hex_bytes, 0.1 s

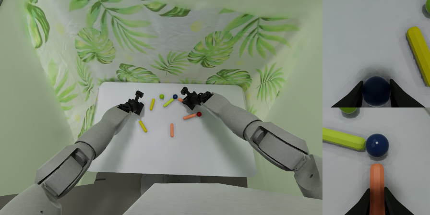R 142 958 448, -51 79 33, 55 1 84, 18. L -148 965 427, 31 79 53, 86 0 -51, 34. Base. Head 0 66. Camera 984, -1 92 39, 100 1 0

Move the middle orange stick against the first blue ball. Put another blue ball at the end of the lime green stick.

800800800800800800E1D800800800800800800B63800800800800800
